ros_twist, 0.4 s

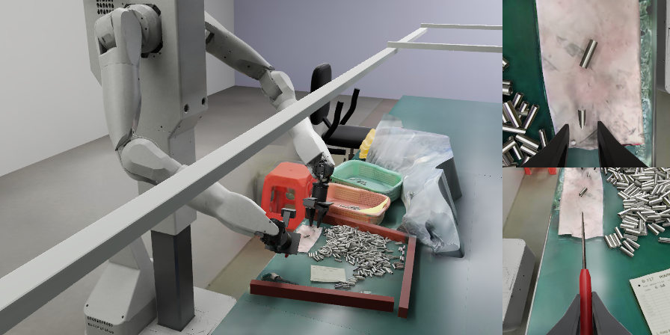R 566 -164 86, -4 79 -62, 100 5 0, 10. L 560 129 32, -2 -28 -96, -100 7 0, 24. Base. Camera 1043 -1499 873, -39 85 -34, 91 42 0

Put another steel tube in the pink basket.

right_twist: {linear: {x: 0.000, y: 0.000, z: 0.000}, angular: {x: 0.00, y: 0.00, z: 0.00}}
right_gripper: {position: 0.000}
left_twist: {linear: {x: 0.000, y: 0.000, z: -0.021}, angular: {x: 0.00, y: 0.00, z: 0.00}}
left_gripper: {position: 0.025}
cmd_vel: {linear: {x: 0.000, y: 0.000}, angular: {z: 0.000}}
